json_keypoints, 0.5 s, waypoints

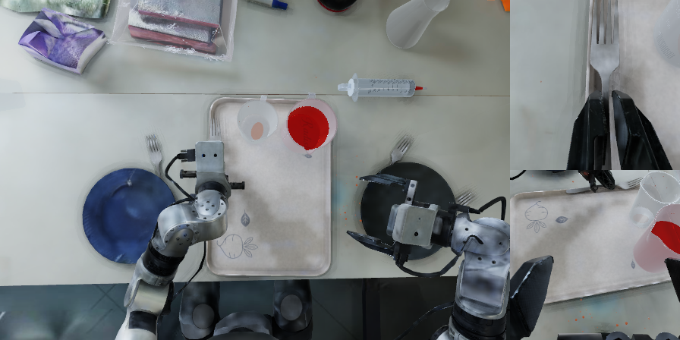R 261 -207 194, 27 74 -61, 96 -27 10, 82. L 365 29 36, 63 -4 -77, -5 -100 1, 5. Camera 301 -15 722, 5 -5 -100, -6 -100 5
{"right": {"points": [227.7, -296.6, 266.7, 211.7, -193.4, 188.6, 309.5, -221.1, 198.8]}, "left": {"points": [289.3, 34.2, 128.8, 364.4, 16.6, 36.0, 365.8, 41.7, 35.8]}}

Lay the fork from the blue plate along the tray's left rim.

{"right": {"points": [227.7, -296.5, 266.7, 211.7, -193.3, 188.7, 309.5, -221.0, 198.9]}, "left": {"points": [288.2, 21.8, 124.9, 363.0, 5.6, 31.9, 364.6, 25.5, 31.9]}}
